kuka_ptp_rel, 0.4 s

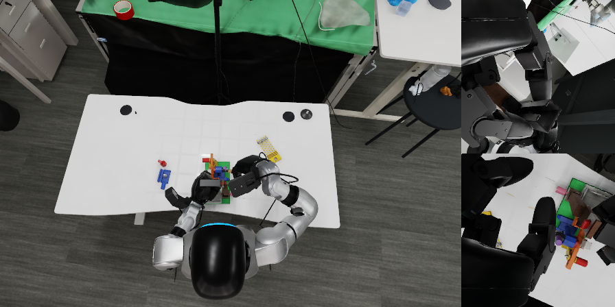R joints -43 -52 26 -39 -13 44 72, 203 -81 228, -49 3 -87, 62 71 -33, 28, tips 4 67 133, 2 104 129, -42 45 65. L joints 8 15 -31 3 -69 -14 -25, 220 42 210, -7 -58 81, -99 14 2, 22, tips 15 -70 126, 13 -99 131, -36 -43 61. Camera -3 -33 1091, 36 0 -93, -2 -100 0

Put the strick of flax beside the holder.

R: GRIP(34.7)
L: PTP_REL {A1 0.06, A2 -0.05, A3 0.03, A4 0.13, A5 0.00, A6 -0.05, A7 0.09}
L: GRIP(53.5)
L: SET_thumb({thumb_x -2.7, thumb_y 11.3, thumb_z 2.3})
L: SET_index({index_x -2.2, index_y -10.5, index_z 2.4})
